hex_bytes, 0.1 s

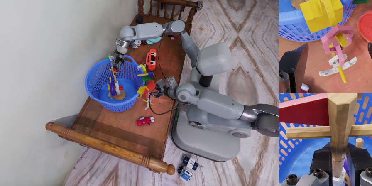R -193 843 677, -36 71 -61, -85 1 52, 14. L 96 831 506, -47 74 48, 76 6 65, 56. Camera 1180, 0 86 51, 100 0 0

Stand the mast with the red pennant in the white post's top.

7F37FF813800800800FFF8008008008008008006F4
